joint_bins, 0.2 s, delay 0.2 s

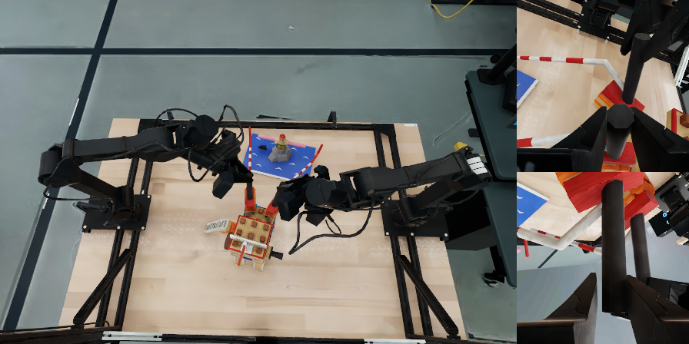R joints 13 85 77 -35 31 -127, 2 -41 279, 37 72 -59, -67 64 37, 17. L joints 14 77 68 -25 21 -13, 28 51 281, -18 -83 -53, -92 -5 38, 16. Camera -307 13 1034, 42 1 -91, 2 -100 0

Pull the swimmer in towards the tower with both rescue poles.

123 125 124 134 116 117 0 131 131 131 126 136 134 0
